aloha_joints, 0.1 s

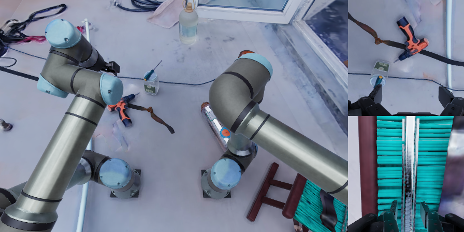R joints -43 -109 106 -90 -85 -95, -132 -603 330, 4 -8 -100, 61 79 -4, 39. L joints 72 -126 113 -103 -82 -15, 373 287 408, 45 1 -89, 1 100 1, 87. Camera -186 2 964, 53 -2 -85, 0 -100 2
[1.251, -2.202, 1.975, -1.803, -1.431, -0.263, 1.00, -0.744, -1.905, 1.851, -1.566, -1.486, -1.653, 0.44]

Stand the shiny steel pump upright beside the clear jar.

[1.251, -2.202, 1.975, -1.803, -1.431, -0.263, 1.00, -0.744, -1.904, 1.828, -1.544, -1.486, -1.654, 0.44]
